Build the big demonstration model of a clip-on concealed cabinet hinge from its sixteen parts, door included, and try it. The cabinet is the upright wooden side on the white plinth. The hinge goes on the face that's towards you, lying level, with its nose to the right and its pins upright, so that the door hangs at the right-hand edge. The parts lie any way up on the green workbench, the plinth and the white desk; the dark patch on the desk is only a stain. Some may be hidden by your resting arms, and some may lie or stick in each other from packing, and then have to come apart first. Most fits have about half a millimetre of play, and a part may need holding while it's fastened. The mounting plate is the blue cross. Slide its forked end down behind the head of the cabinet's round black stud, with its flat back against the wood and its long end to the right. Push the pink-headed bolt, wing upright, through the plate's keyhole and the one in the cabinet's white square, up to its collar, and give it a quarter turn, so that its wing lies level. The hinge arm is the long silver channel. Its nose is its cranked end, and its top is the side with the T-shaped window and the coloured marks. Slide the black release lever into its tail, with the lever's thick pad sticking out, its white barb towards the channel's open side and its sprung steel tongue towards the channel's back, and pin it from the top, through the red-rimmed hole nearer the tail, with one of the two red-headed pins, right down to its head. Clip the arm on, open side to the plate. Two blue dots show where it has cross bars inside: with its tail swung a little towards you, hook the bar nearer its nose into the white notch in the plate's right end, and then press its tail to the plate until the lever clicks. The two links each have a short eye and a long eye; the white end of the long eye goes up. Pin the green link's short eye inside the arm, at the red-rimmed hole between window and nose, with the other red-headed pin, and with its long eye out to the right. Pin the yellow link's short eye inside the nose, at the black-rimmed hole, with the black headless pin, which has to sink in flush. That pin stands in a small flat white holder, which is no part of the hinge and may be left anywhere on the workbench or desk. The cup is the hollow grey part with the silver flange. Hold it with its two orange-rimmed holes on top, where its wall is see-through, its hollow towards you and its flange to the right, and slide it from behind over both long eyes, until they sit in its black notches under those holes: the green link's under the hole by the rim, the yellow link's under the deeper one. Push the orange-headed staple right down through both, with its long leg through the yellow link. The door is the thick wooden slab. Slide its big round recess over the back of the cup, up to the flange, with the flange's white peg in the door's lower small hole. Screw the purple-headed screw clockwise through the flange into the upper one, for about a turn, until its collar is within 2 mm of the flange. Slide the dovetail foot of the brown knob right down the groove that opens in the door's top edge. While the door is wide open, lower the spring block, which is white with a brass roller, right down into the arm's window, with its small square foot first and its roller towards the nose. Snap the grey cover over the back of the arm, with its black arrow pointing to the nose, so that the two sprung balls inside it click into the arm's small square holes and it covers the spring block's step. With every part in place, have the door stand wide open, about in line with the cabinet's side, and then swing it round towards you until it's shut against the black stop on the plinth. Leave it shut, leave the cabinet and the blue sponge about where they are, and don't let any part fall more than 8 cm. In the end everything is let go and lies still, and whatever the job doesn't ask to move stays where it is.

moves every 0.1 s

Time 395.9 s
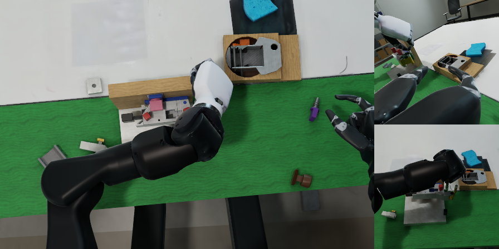C583 R576766294417514554556532577034e637734206 L508771300461592499560526576000e451733253

L500498501
L499498501
L500498501
L500498501
L500498501
L500498501
L500498501
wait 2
L499502501
L499505501
L499507501
L498508500
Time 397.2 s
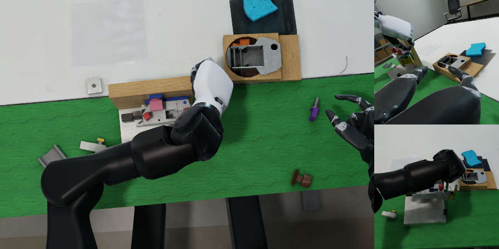C583 R576766294417514554556532577034e637734206 L509772301462592500560525576000e451733253

L498510500
L499510500
L499508500
L498506499
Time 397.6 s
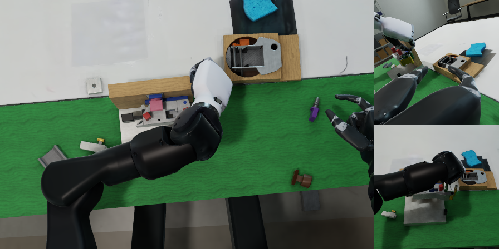C583 R576766294417514554556532577034e637734206 L509773301462593500560524576000e451734253

L500500500500500500500
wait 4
L502502498
L504503496
L503503497
L504502495
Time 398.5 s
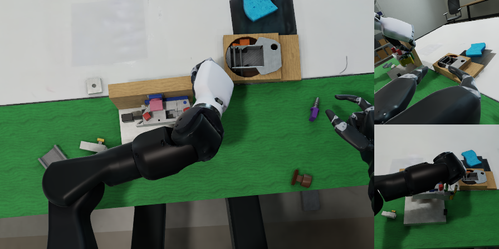C583 R576766294417514554556532577034e637734206 L509773301463593500560524577000e451734253

L505502493
L504502494
L504501495
L504501494
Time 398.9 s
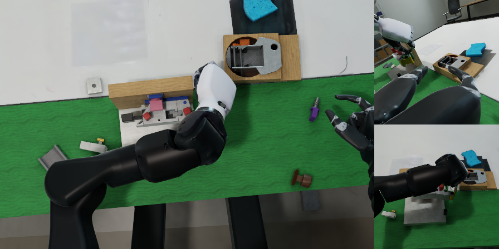C583 R576766294417514554556532577034e637734206 L511774299463593500560524577000e452735253

L503501495
L503501494
L503501493e503508498
L503501494e503508498
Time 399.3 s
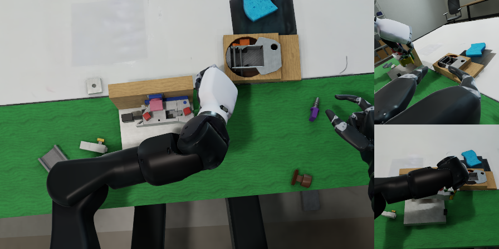C583 R576766294417514554556532577034e637734206 L511774298462592501559524577000e453736253

L503502495
L501501498
hold
hold
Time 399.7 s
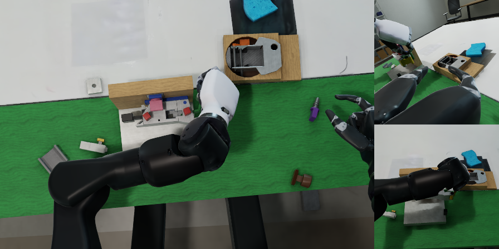C583 R576766294417514554556532577034e637734206 L512774297462593500560524576000e453736253

R489489504507496499529 L499491499
R478478507514491499529 L498482498
R470473507516488500516 L492473495498502497500
R467472507516487499500 L484467493497504495500
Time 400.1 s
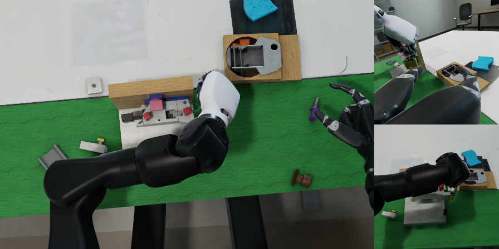C583 R569759295412509546547517587059e636736208 L511768294464593498562526574000e451733253

R470474505515488499500 L473470491496504495500
R473476504514490499500 L467475489496505495500
R478481502511492499500 L469481490496505496500
R478482501511492498500e492512507 L467486490497505495500e456484491
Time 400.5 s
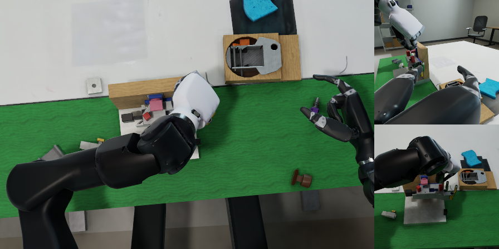C583 R560750296406505535535499594059e634738212 L501760289471596494570525567000e437728252

R477482500512492497500e492513507 L465491488497506494500e450484486
R479488499510493498500 L463492490498505496500
R478492497509492497500 L462496490498506495500
R478489497511492496500 L463501487497507493500
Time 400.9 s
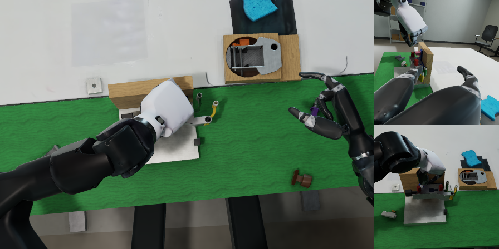C583 R553746295404506526525483595059e631741214 L489757284477597493578522558000e420725246

R480485498511492497500 L466506486497506493500e455496475
R480486498511493496500 L465509486497504492500e455497471
R479487497512493495500e490510509 L462512484496505492500
R480488497510493496500e490512507 L465512485496504492500
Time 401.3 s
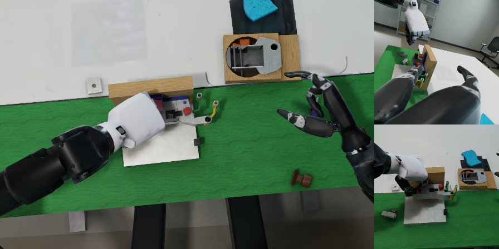C583 R546740294402509518514466593059e629742218 L478760279488599491586515549000e405725237

R478493497511493494500 L478509492497501496500
R475498496513492491500 L490505497
R475495497514492490500
R475490499515492490500
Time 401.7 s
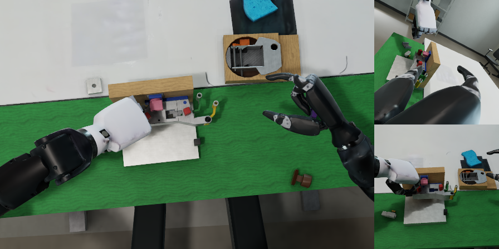C583 R538740293403521511499450587059e625744222 L474762277490599489586515549000e401727232

R476492501516493489500e486504516
R477496503515494488500e485505515
R478502505513496487500
R479505506513497486500
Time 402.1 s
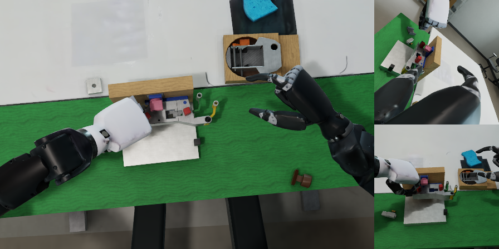C583 R531741293408537510482435574059e621743227 L474762277490599489586514549000e401727232

R482505511513499485500
R484505514512500484500
R487507518510502483500
R489507520510503483500
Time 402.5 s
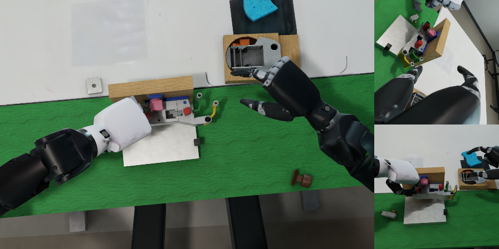C583 R527746299419556518467431565059e617740233 L474762277490599489586514549000e401727232

R492508523509505483500
R494509525507506483500
R497510526505507484500
R500510527504508484500e485494515
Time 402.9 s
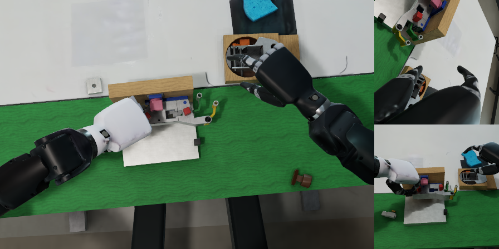C583 R527753308438572530456436563059e613736238 L474762277490599489586514549000e401727232

R503511527503510484500
R504513525501511484500 Le499494500
R507513523499511485500 Le498494500
R509510522498512486500
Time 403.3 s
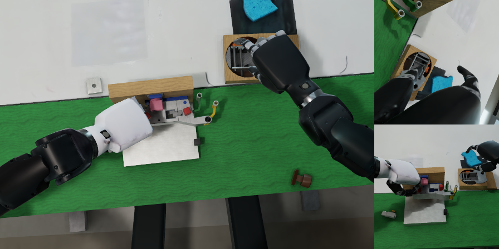C583 R532761318462584538454447571059e608735242 L474762277491599488587514548000e401726232

R511510521497513486500 L499498502
R511511518496513487500 L500499501
R512510514495513488500e468552498
R510530504490514490500
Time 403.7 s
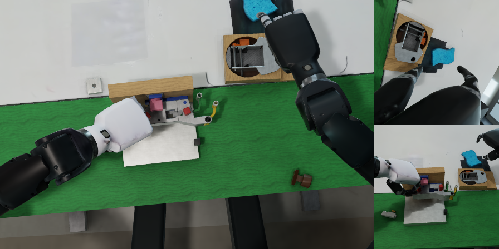C583 R542758328488590543461456581059e600741245 L474761277491599489586514548000e401726232

R504552491483512490500
R503538492486512492500
R505525494489513493500
R505523492488513493500
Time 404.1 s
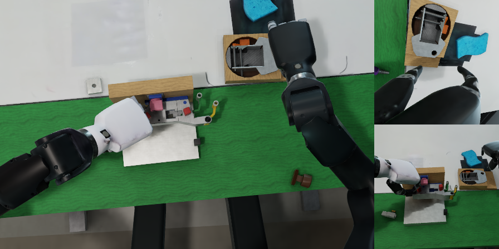C583 R549771326509596527474476594060e590751245 L474762277491599488586514549000e401725232

R502523488488511494500
R500518488490509495500
R499513490492508496500
R496508494495504499500e481510499
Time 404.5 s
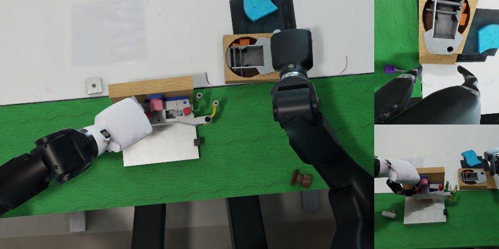C583 R553776322520597513486490598060e582755245 L474762277491599488586514549000e401725232

R496506495496503500500
R496508493496503498500
R498508492495503497500
R500505494496504498500e483509498
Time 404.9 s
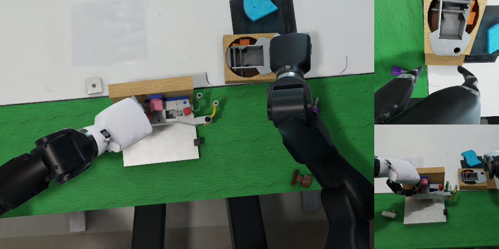C583 R554779320523597507491495599060e579756245 L474762277491599488586514549000e401725232

R502503495497504498500e481511497
R495508492496502499500
R492510492495501499500
R503500499498503500500
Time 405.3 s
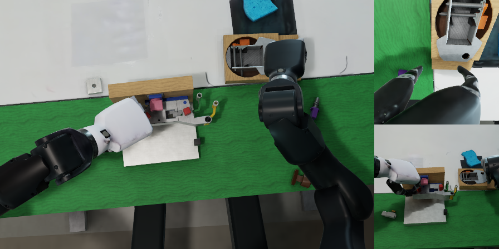C583 R552782317525597501493501600060e576757245 L474762277491599488586514549000e401725232

R507494503501503500500
R501496501
R500498500
hold
R500498500
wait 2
R489505507500500500500
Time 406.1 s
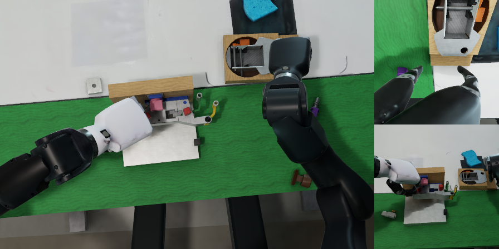C583 R554781319525597501495500600060e576757245 L474762277491599488586514549000e401725232

R478510513501500501500
R468512514
R464512511e456502502
R469508508e461502501
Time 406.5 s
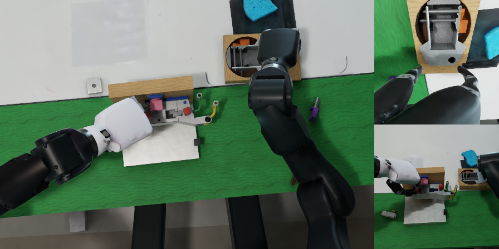C583 R548784324525597503498497600060e567757246 L474762277491599488586514549000e401725232

R469510504498497500500
R473510503498498500500
R481507504
R485504504e476500498
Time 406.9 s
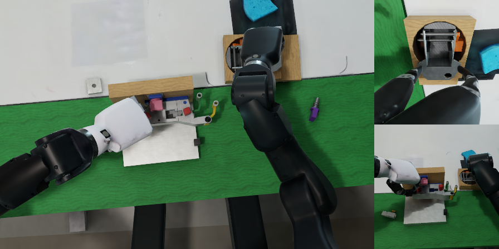C583 R541788326525597502497499600060e558756247 L474762277491599488586514549000e401725232

R489503503e477502496
R485508498498497500500
R486510497498497500500
R493509499
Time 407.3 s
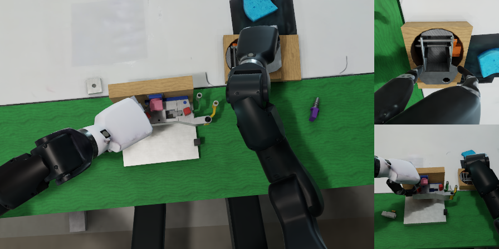C583 R539789327525597501497499600060e553757246 L474762277491599488586514549000e401725232

R496509500e487505494
R497507500e485506494
R491507497
R489506496499497500500
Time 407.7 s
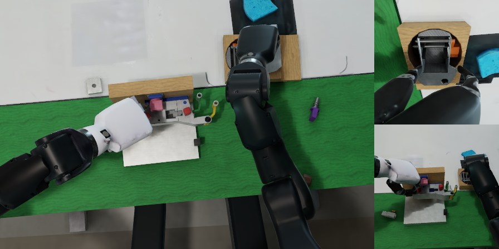C583 R538790327525597502497499600060e550758245 L474762277491599488586514549000e401725232

R495503498
R498503499
R498502499
R498501499
R498502499
R498501499
R498502499
R498502499
R498502499
R498502499
R498501499
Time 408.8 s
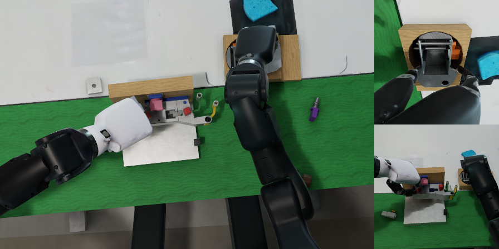C583 R538791327525597502496499600060e549758244 L474762277491599488586514549000e401725232

hold
hold
R499504499
R499507499
R500506499
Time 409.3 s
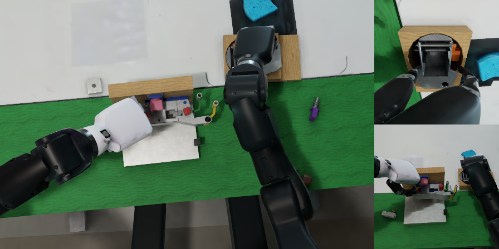C583 R538792327525597502496499600060e549758244 L474762277491599488586514549000e401725232

R500507498
R500508499e490504495
R500507499e489504495
R494510496
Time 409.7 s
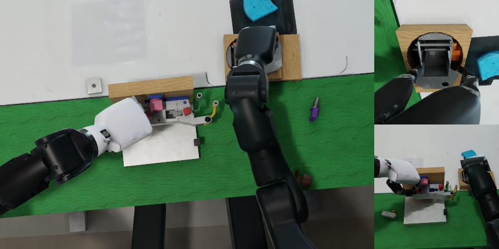C583 R538792328526597504496497600060e547759243 L474762277491599488586514549000e401725232

R500500500500500500500
R500500500
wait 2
R498501497498500500500
R497501494496500500500
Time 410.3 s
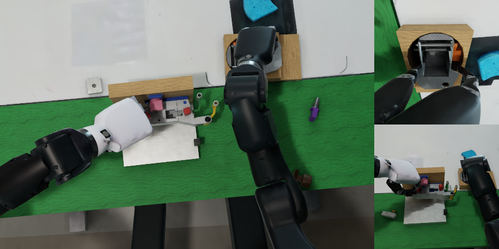C583 R538793327526597502497498600060e547759243 L474762277491599488586514549000e401725232

R497504496
R498506499
R499505500
R499505500e492502497
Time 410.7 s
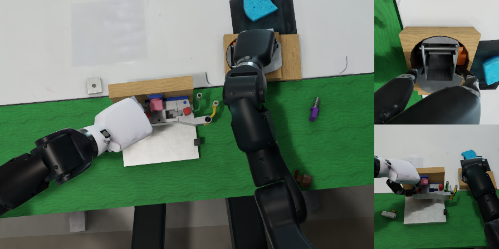C583 R539795326526596500497501600060e546759243 L474762277491599488586514549000e401725232

R499506500e492502496
R494506499
R494503499
R498501499
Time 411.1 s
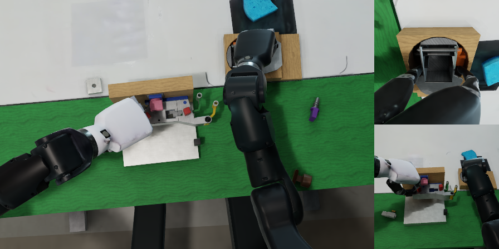C583 R538796327526597501497500600060e544759242 L474762277491599488586514549000e401725232

R498501499
R498501499
R498501499
R498501499
R498501499
R498501499
R498501499
R498501499
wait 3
R499501500500500500460
R499501500500500500460
R500501500500500500460
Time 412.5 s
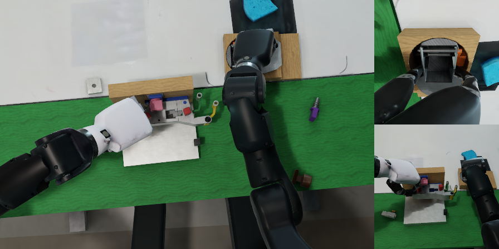C583 R538795327526597501496499600053e544759242 L474762277491599488586514549000e401725232

R501501500500500500460
R501501499499500500460
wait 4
R500495500
R500490500
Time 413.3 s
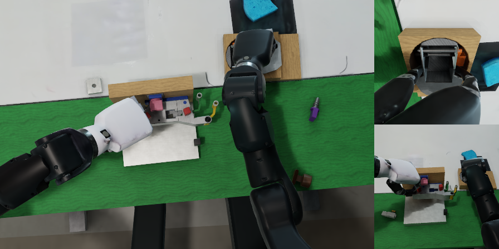C583 R538795326526597500496501600053e544759242 L474762277491599488586514549000e401725232

R501485501
R502482502
R502480504
R502477505503500499490
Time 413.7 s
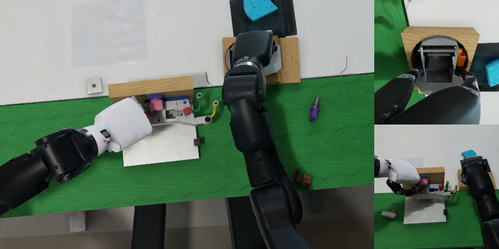C583 R537793324526597497496504600053e544759242 L474762277491599488586514549000e401725232

R501476506503499498490
R502476506503499498490
R503481506503500499490e496494503
R504486507503501499490e496495502
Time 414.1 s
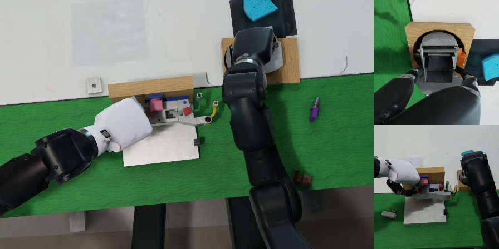C583 R537788325527596497494505600053e543757243 L474762277491599488586514549000e401725232

R501491505503501500490
R501492505503501500490
R501492505503501500490
R502492505503501499490
R502492505503501499490
R502492505503501500490
R502492505503501500490
R502492505503501500490
R502492505503501500490
R502492505503501500490
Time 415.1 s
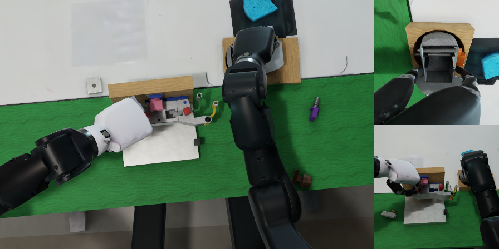C583 R537788325528596497494505600053e543757243 L474762277491599488586514549000e401725232

R502492505503501500490
R502493504
R502496503
R502498501
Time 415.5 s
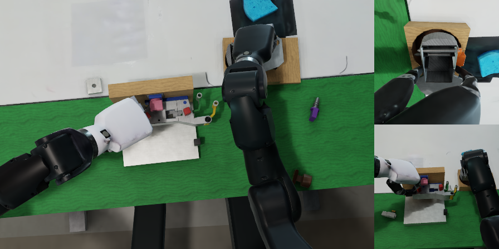C583 R537786326528596499494503600053e543757244 L474762277491599488586514549000e401725232

hold
hold
hold
hold
R500496495499495499490
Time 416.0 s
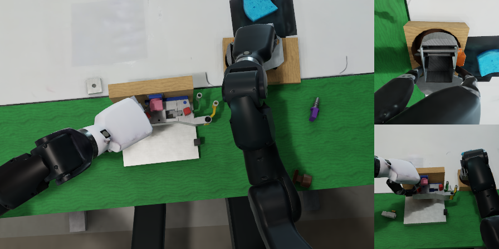C583 R537785326528596499493503600053e543757243 L474762277491599488586514549000e401725232

R499491489498490498490
R500491484499485499490
R502493482500482500490
R505498479501481500490
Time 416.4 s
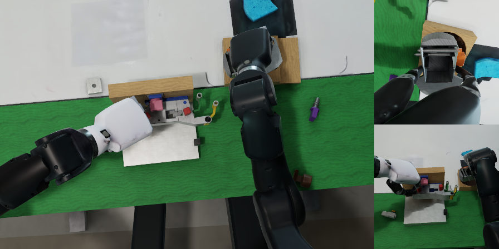C583 R535780320528596506471503596053e547761241 L474762277491599488586514549000e401725232

R507501477500482500490
R508503476499482500490e535518491
R508503477500482499490e540515493
R515502480501483498490
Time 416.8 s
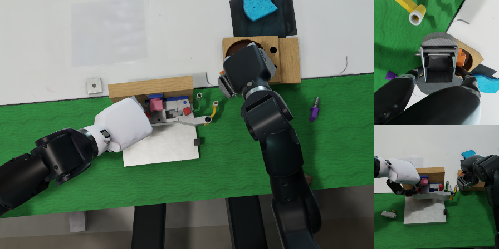C583 R532780310524596513444502583053e557767238 L474762277491599488586514549000e401725232

R518503480500484498490
R523503482500485498490
R525500485501485499490
R514502481501482499490
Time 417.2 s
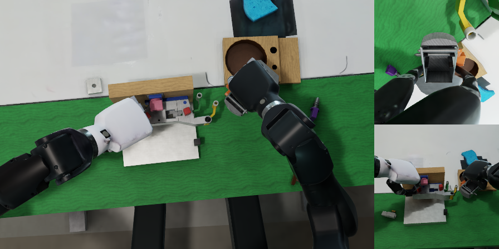C583 R535781302520596519425503566053e575768237 L474762277491599488586514549000e401725232

R509503479501482499490e544494494
R507504478500481499490e551486496
R516502482501483499490
R521500486502485499490
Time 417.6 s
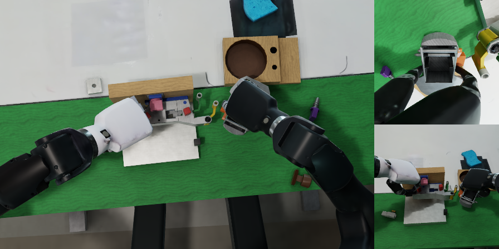C583 R533782292512597523409501542053e590763235 L474762277491599488586514549000e401725232

R516502483501483498490
R516502484501483498490e554451503
R518497488503484499490e550441506
R520492492504485498490
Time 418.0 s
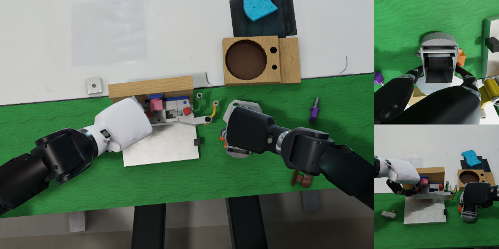C583 R533788281505597524401502514053e607748236 L474762277491599488586514549000e401725232

R518490494504485499490
R512491492504483500490e520430512
R509490492504482500490e510431514
R507484499506483501490
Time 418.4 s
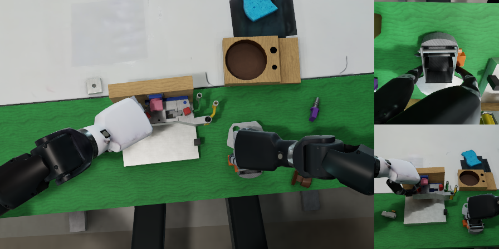C583 R536792271499597523401502487053e614728240 L474762277491599488586514549000e401725232

R501483502507484502490
R499488504505490501490
R498494503503492501490e491479508
R498500501502493501490e491485507
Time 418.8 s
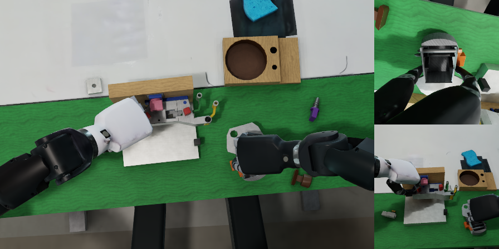C583 R538791269494597525404501472053e612717243 L474762277491599488586514549000e401725232

R498502500502494500490
R495500504502497501490
R496503503
R498507501e491492506
